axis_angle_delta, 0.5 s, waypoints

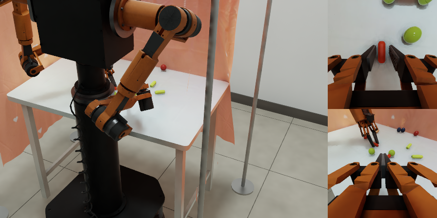R 289 27 103, 61 59 -52, 70 -72 0, 0. L 398 198 19, 5 -37 -93, -99 -14 1, 31. Camera -1054 -867 1056, 74 39 -55, 47 -88 0

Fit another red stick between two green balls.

right position: 0.0 0.0 0.0
left position: 0.1 0.0 0.1; rotation: -0.20 -0.98 -0.07 0.2; gripper: 2.4
